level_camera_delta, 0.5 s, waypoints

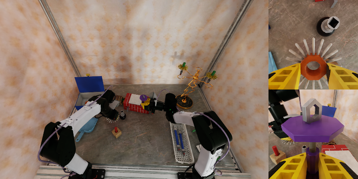R 51 627 469, -96 8 28, 28 0 96, 16. L -160 700 417, 12 96 25, 92 -1 -39, 39. Camera 823, -1 72 69, 100 1 0

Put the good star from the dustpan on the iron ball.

R500501499500500499484 L528488504503503499489
